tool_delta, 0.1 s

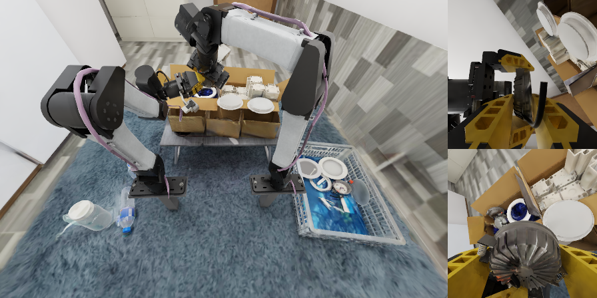R -54 283 568, -7 77 64, 84 40 -38, 87. L -78 285 541, 93 -13 34, -10 80 59, 25. Camera 799, 1 79 61, 100 -2 0

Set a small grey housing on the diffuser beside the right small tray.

R501500497500500501493 L500502500500500499475
